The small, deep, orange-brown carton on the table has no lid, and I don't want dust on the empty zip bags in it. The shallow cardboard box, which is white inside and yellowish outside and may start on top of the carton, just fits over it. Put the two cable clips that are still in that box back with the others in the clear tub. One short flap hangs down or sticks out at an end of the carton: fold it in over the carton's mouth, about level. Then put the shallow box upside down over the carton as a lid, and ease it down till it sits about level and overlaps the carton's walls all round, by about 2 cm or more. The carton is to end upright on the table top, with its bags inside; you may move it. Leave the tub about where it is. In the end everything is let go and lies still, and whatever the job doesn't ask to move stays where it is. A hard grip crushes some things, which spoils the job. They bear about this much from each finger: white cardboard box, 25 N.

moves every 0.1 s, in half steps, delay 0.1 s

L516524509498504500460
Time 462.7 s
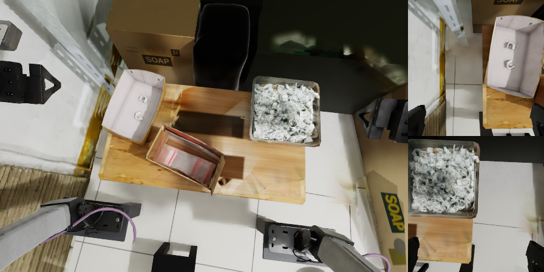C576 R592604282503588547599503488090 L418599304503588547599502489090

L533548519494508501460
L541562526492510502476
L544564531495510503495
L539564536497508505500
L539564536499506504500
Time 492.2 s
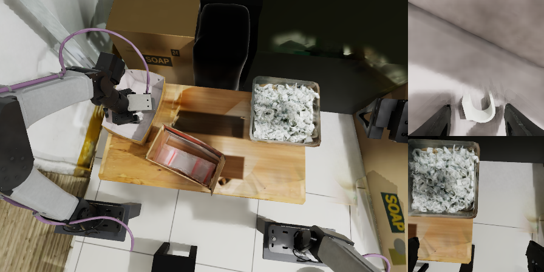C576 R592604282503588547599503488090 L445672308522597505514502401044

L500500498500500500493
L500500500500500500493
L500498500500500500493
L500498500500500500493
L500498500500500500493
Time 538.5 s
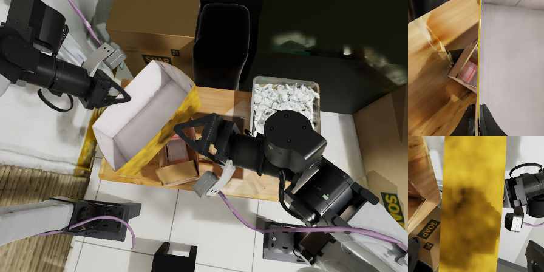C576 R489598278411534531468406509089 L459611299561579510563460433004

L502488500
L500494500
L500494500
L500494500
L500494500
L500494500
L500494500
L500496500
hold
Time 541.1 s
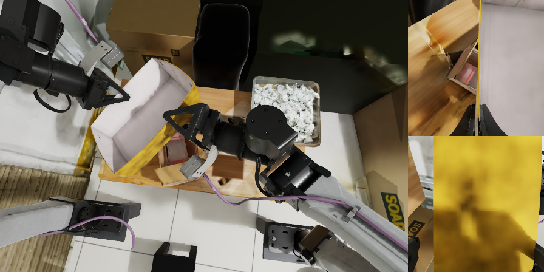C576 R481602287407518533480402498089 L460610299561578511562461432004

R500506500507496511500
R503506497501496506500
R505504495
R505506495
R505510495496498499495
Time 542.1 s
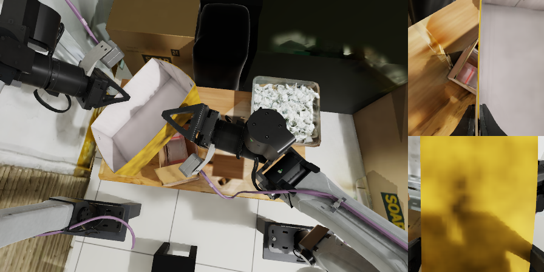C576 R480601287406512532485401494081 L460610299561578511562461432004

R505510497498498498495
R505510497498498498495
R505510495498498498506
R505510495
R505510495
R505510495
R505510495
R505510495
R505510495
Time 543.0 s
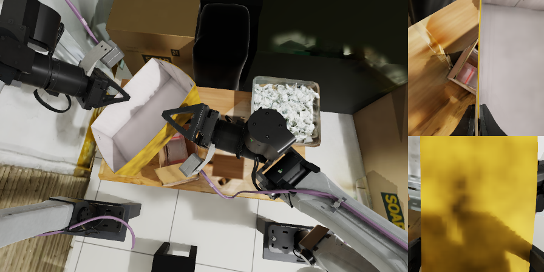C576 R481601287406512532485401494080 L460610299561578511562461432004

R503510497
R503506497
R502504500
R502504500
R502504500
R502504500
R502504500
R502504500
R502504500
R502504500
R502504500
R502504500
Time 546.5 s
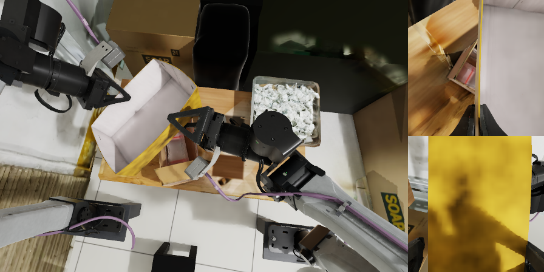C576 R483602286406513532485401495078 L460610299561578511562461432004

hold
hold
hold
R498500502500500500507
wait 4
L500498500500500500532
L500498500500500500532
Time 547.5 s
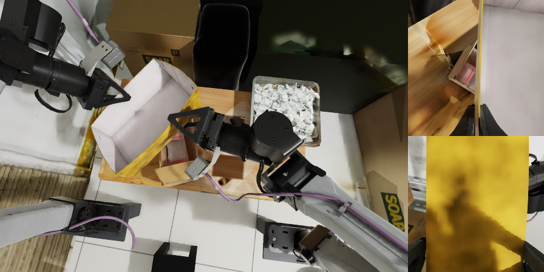C576 R483602286406514532484401496077 L460609299562578511562461432019

R497496503 L500500500500500500517
R496492501
R496490501
R496488501
R496488501
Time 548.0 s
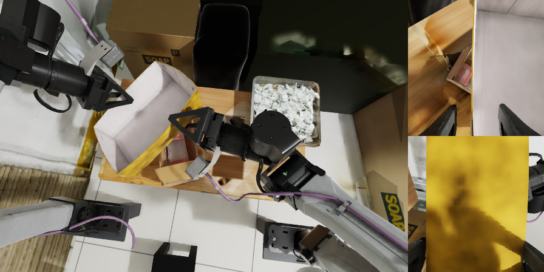C576 R483603286406515532483401497077 L460609299562577511562460432035

R496488501
R496488501 L481480498
R498488500 L462458496
R498488500 L441442501503496495500
R498488500 L431442501505494487500
R498488500 L448466495501496485500
R496488501 L453496500500498480500
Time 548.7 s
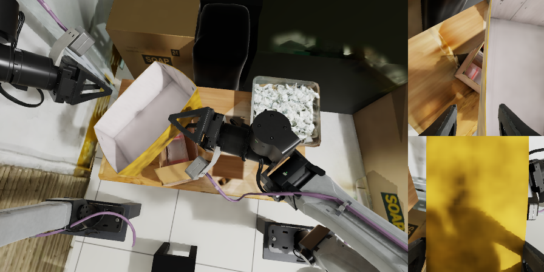C576 R483603286406515532483401497077 L448601301564575518566459437035

R498488500 L455516510505496474500
R498488500 L456526516505496474500
R498490500 L454542523506494474500
R498490500 L457544530510494473500
R498490500 L459546530510494473500
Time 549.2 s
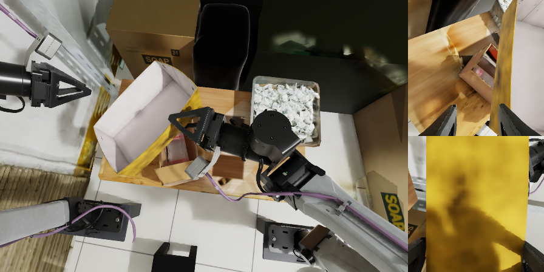C576 R483603286406514532484401497077 L437605302572565525565451442035

R498490500463504517500 L477530524508500482500
R498490500421510532500 L496510517510504488500
R498490500387514544500 L507500511508506492500
R498490500370516550500 L506502509505504495500
R498490500362516553500 L505504505501504496500
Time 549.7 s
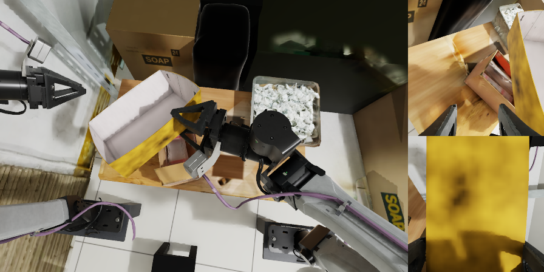C576 R484605288406513531503412547077 L433608305575559529563449442035

R498490500356516555500 L505506505
R498490500354518555500 L505506503
R498490500353518555500 L505506503
R498490500353518555500 L505506503
R498490500353518557500 L505504503
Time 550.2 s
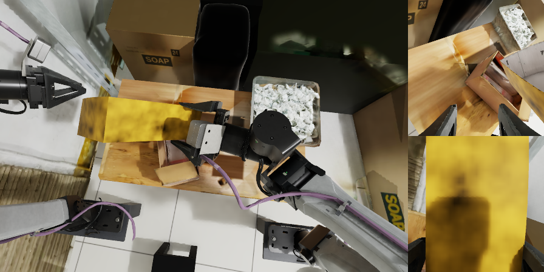C576 R484608288406511532529475592077 L433608305575559529563449441035

R498490500353518555500 L505506503
R498490500353518555500 L505506503
R498490500354518555500 L505504503
R498492500353518555500 L505506503
R498492500354518555500 L505506503
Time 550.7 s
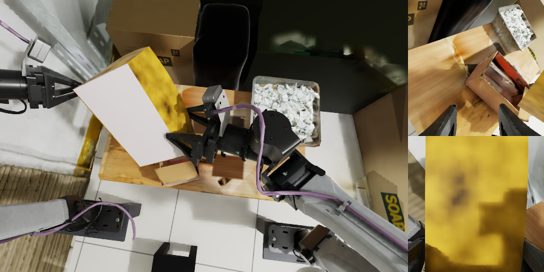C576 R484610285407511535533565569077 L433608305576559529562449441035

R498490500354518555500 L505504503
R511514485395512542500 L504506501
R524536470436508527500 L502506502
R531548462470504513500 L502506502
R536544459490502508500 L505506503
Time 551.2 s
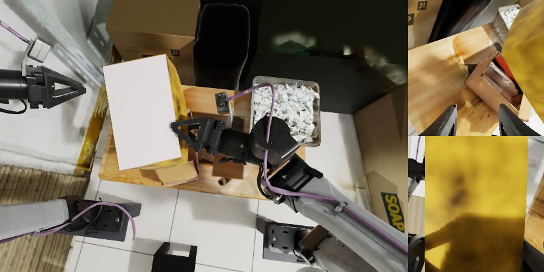C576 R485619279408516535521597510077 L433608305576559529562449441035

R534522462505502511500 L505506503
R533516464511500512500 L504506501
R523500476512500510500 L502506502
R517496484514500509500 L504506501
R513492487514500509500 L505506503
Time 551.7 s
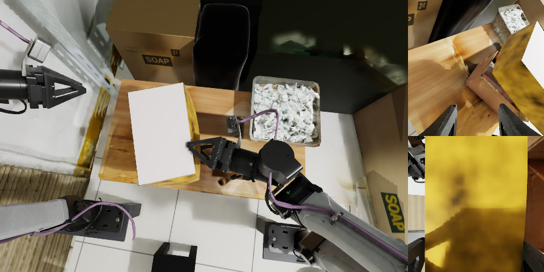C576 R491628273408516536520598507077 L433608305576559529562449441035

R513502483512498508500 L504506501
R513504485510498506500 L505504503
R510502490510498506500 L504506501
R508502490510500506500 L504506501
R506506490509500504500 L502506502
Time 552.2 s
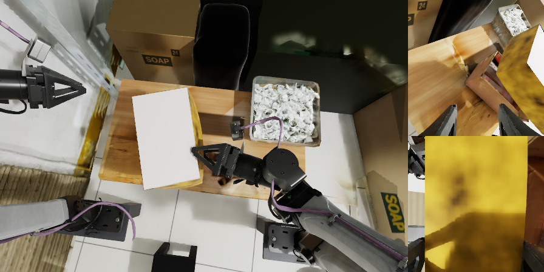C576 R493631271408514536518598509077 L433608305576559529562449441035

R508506490507500505500 L504506501
R506506490507500503500 L505506503
R507504492507500503500 L505506503
R503498495507500503500 L504506501
R503496497507500503500 L504506501
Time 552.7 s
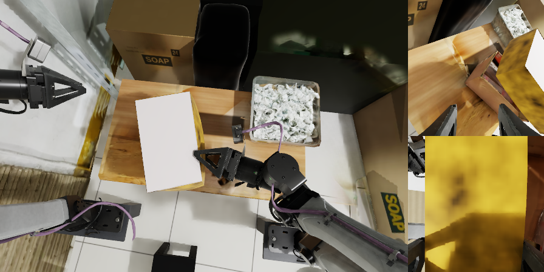C576 R494633269408513536517598509077 L433608305576559529562449441035

R502496498507500503500 L504506501
R503496497506500501500 L505506503
R503498495 L505506503
R503498495 L504506501
R503498495 L502506502
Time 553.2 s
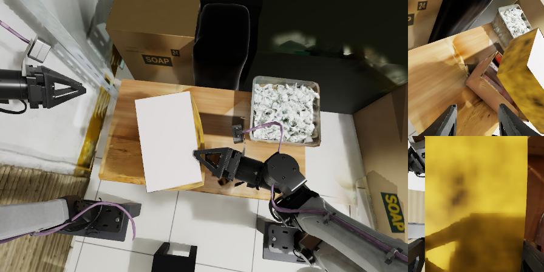C576 R494633269408512536517598510077 L433608305576559529562449441035

R503498495 L502506502
R503498495 L504506501
R503498497 L504506501
R502494498 L505506503
R500492500505500503500 L504506501
R500490500505500503500 L504506501
R500490500 L505506503
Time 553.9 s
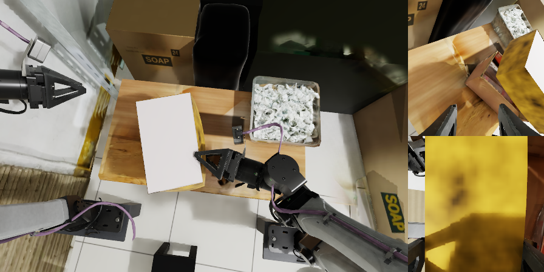C576 R494633269408512536517598510077 L433608305576559529562449441035

R500494500 L505506503
R500494500 L504506501
R500494500 L502506502
R500494500 L504506501
R500494500 L505506503
R500494500 L505506503
R500494500 L504506501
R500494500 L504506501
R500496500 L502506502
R500496500 L505506503
L504506501
L504506501
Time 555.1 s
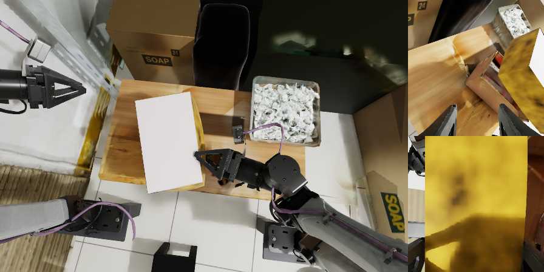C576 R494632269407511536516598511077 L433608305576559529562449441035

L504506501
R500504500 L504506501
R500512498 L504506501
R500518498500500498500 L505506503
R498524498 L504506501
R498524500499502496500 L504506501
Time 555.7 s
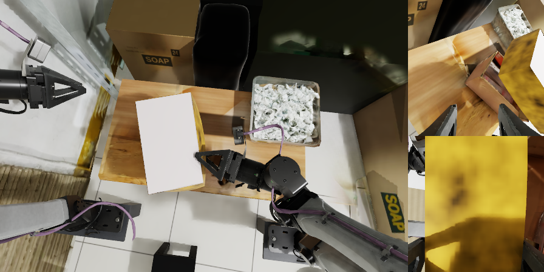C576 R494634269407511536516598512077 L433608305576559529562449441035

R498524500 L504506501
R498524500499502496500 L505506503
R498520500 L505506503
R496520501 L502504502
R496522501 L502504502
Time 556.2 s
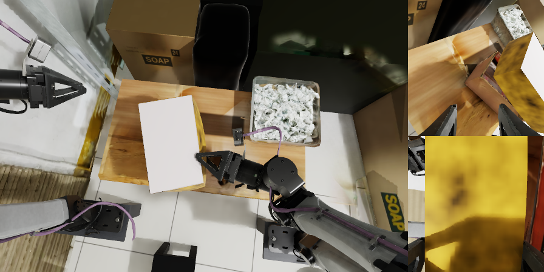C576 R495637269408512537517598511077 L433608305576559529562448441035

R496524501
R498522498 L502504502
R498520500
R498518500
R497518505 L502504502
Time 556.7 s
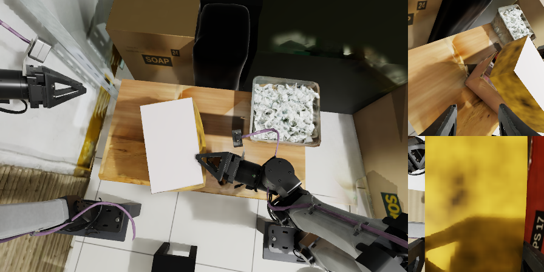C576 R495641269408513537518598510077 L433608305576558529562448441035

R496514509 L502504502
R496510511
R495508513500500498500
R494504518
R495504522
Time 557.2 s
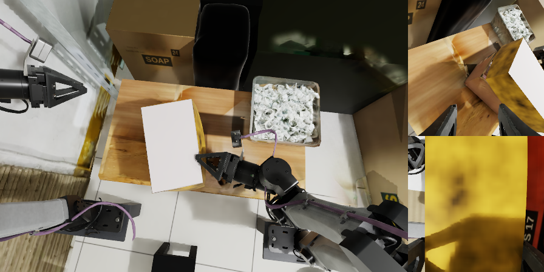C576 R494643269408513537518598510077 L433609306576558528561448441035

R493508522494500499500
R494512520487498499500
R494512518485498499500
R496520517481500498500
R495526515479500497500
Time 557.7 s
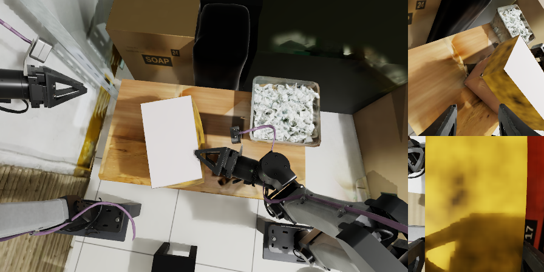C576 R494643272408514536518598508077 L433609305577558528561447441035

R495526515478500495500
R497528513483500496500
R500530510487500497500
R502532508489502496500
R501528506493502497500
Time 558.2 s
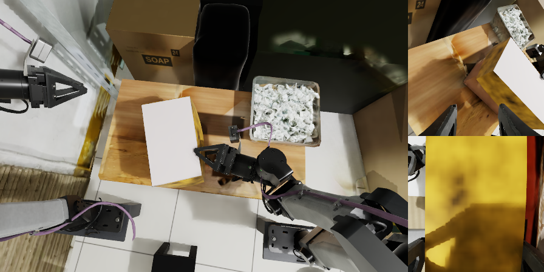C576 R494645273408516535518598502077 L433609305577558528561447441035

R501534506493502495500
R503536503493502495500
R504540501492502493500
R504544501492502493500
R506546499492502492500
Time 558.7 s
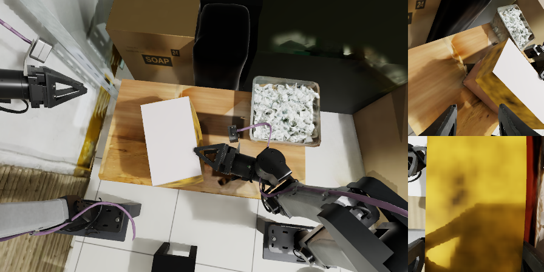C576 R493646273407514535516599503077 L433609305577558528561447441035

R508550498492500492500
R507556496492500490500
R509558496491500488500
R509560494491502486500
R511566493488502484500
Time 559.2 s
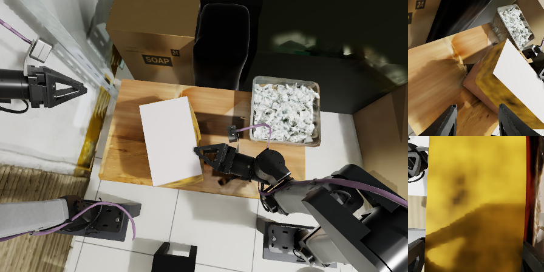C576 R492647274407510535513599504077 L433609305577558528561447441035

R511570493488502484500
R511574493488502482500
R500500500500500500500
R500500500
hold
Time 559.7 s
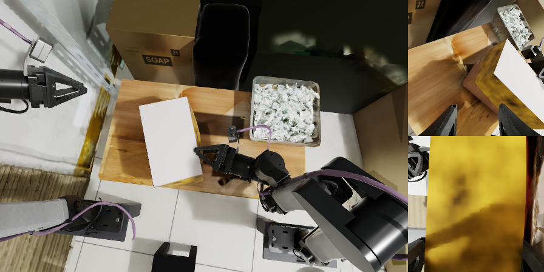C576 R492647274407508535511599505077 L433609305577558528561447441035

R500504500
R500506500
R500506500
R500506500
R500506500
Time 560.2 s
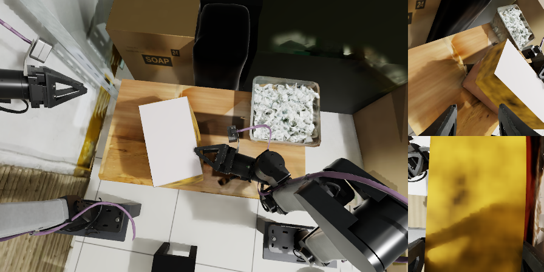C576 R492647274407509535511599505077 L433609305577558528561447441035

R500504500497502495500
R500504498493502489500
R502506498493502485500
R502512500492504483500
R502530498490504484500
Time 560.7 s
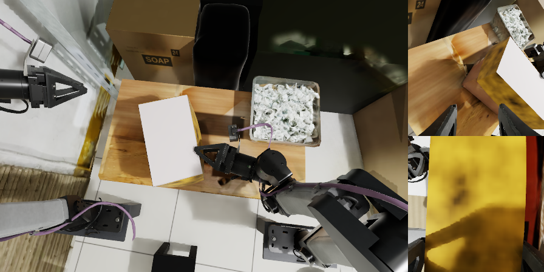C576 R493644274407511536514599506077 L433609305577558528561447441035

R501540496489504488500
R500540498492504490500
R502546498492504490500
R502550498492504490500
R503552497492504490500
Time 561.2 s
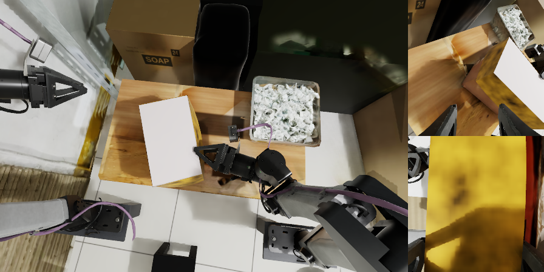C576 R493646274408512537515599505077 L433609305577558528561447441035

R505556495492504490500
R505560495491502488500
R500500500500500500500
R500500500
hold
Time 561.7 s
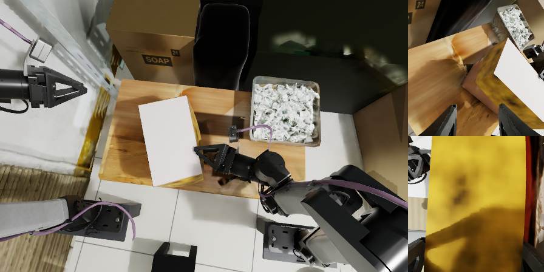C576 R493646274408510537513599505077 L433609305577558528561447441035

R500504498
R500508498
R500506498
R498506498
R498506498
R494504499
R490502500
R490508500
R490514500497500497500
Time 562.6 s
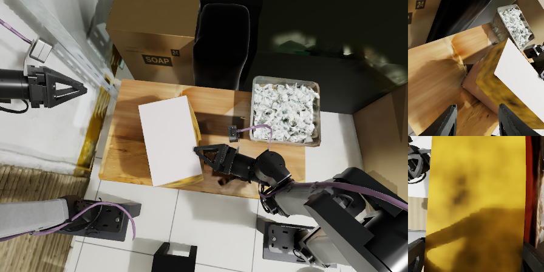C576 R492646274408510537513599506077 L433609305577558528561447441035

R492512500
R492518502495500495500
R492526500494500493500
R492526500494500491500
R492530500492498492500
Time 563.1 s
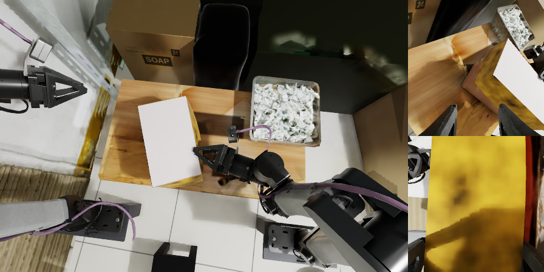C576 R492646274408511537514599506077 L433609305577558528561447441035

R494534499492498490500
R494534501492498490500
R494534501492500490500
R494534499492500490500
R496532499492500492500
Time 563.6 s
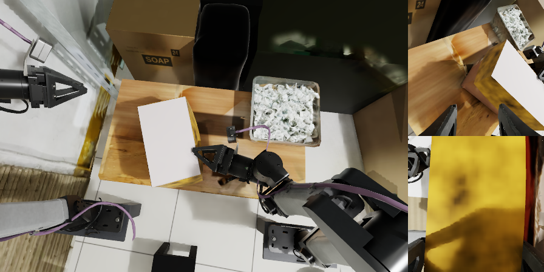C576 R492647274408512537515599505077 L433609305577558528561447441035

R496532499492500492500
R496532499492500492500
R496532499492500492500
R496532499492500492500
R498532500492500492500
R500530500492500492500
R502520502494500493500
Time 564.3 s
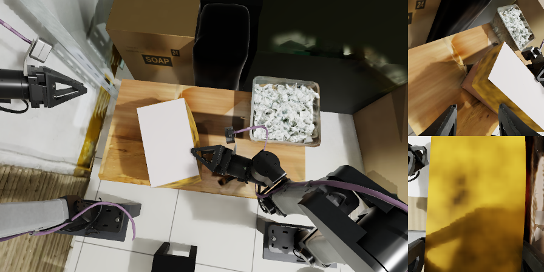C576 R491648274408513536516599505077 L433609305577558528561447441035

R502520500494500493500
R502520500494500493500
R502520500494502493500
R502520500494502493500
R502520500494500493500
R504520501494500493500
R504520501494500493500
R504520501494500493500
R502520500494500493500
R504520499494500493500
R504518499494500493500
R504520499494502493500
R503520497494500493500
R504520499494502493500
R504520499494502493500
R506520499494502493500
R506520499494502493500
R504520499494502493500
R504520499494502493500
R506520499494502493500
R504520499494502493500
R504520499494502493500 L520502487503510512509
R506520499494502493500 L539506473503518524509
R506520499494502493500 L553508464506526536505
